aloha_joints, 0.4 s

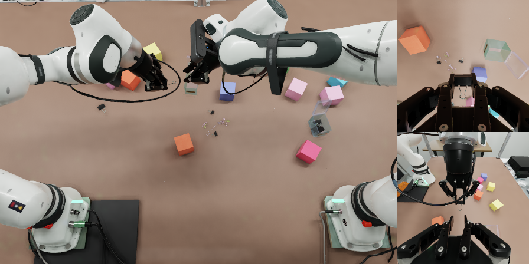R joints 26 12 28 -116 43 152 -75, 387 59 282, -2 63 -77, 100 4 1, 33. L joints -23 -7 -18 -139 -35 145 -106, 383 143 237, 1 -42 -91, 100 4 -1, 29. Camera -95 17 1036, 35 1 -94, 0 -100 -1
[-0.403, -0.114, -0.306, -2.426, -0.616, 2.525, -1.857, 0.33, 0.446, 0.205, 0.485, -2.033, 0.751, 2.657, -1.313, 0.38]

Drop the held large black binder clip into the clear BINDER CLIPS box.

[-0.403, -0.114, -0.306, -2.426, -0.616, 2.525, -1.857, 0.00, 0.444, 0.222, 0.486, -2.016, 0.759, 2.648, -1.327, 0.38]
